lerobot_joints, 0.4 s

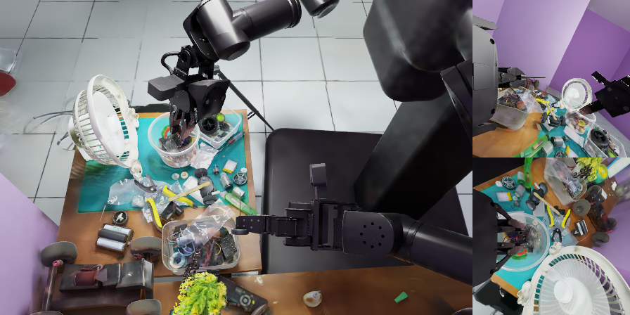R joints -8 -21 31 -102 3 65 32, 430 -111 98, 32 36 -88, 73 -68 -1, 23. L joints 39 34 -31 -107 -45 13 41, 285 178 159, 99 -14 -5, -11 -42 -90, 1. Camera 318 470 889, -3 -53 -85, -100 6 0
{"right_j1.pos": -8.3, "right_j2.pos": -21.2, "right_j3.pos": 31.3, "right_j4.pos": -101.8, "right_j5.pos": 3.2, "right_j6.pos": 65.5, "right_j7.pos": 32.0, "right_grip.pos": 22, "left_j1.pos": 39.0, "left_j2.pos": 34.0, "left_j3.pos": -31.0, "left_j4.pos": -107.2, "left_j5.pos": -44.5, "left_j6.pos": 13.2, "left_j7.pos": 41.2, "left_grip.pos": 1}

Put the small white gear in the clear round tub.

{"right_j1.pos": -7.6, "right_j2.pos": -20.5, "right_j3.pos": 30.4, "right_j4.pos": -101.8, "right_j5.pos": 6.0, "right_j6.pos": 66.0, "right_j7.pos": 33.4, "right_grip.pos": 22, "left_j1.pos": 39.0, "left_j2.pos": 34.0, "left_j3.pos": -31.0, "left_j4.pos": -107.2, "left_j5.pos": -44.5, "left_j6.pos": 13.2, "left_j7.pos": 41.2, "left_grip.pos": 0}
